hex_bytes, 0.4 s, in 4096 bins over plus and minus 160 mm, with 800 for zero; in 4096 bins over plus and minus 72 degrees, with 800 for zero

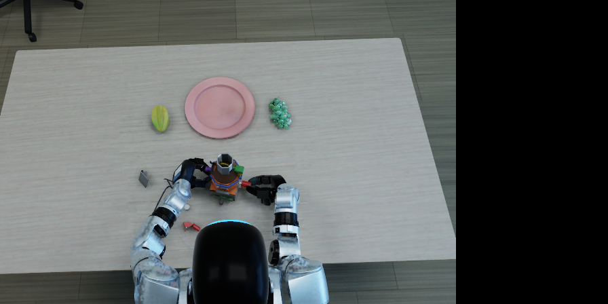R 51 1033 313, -96 -2 29, 20 70 69, 18, tips -51 70 118, -49 94 126, -62 41 42. L -71 1044 348, 78 62 3, -13 11 99, 0, tips 4 86 127, 3 88 124, 45 43 58. Camera 1082, -1 92 38, 100 1 0

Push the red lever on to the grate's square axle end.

7FB7F984E808802806FFF8008008008008008008008008007FB8027FF800800800FFF800800800800800800800800800
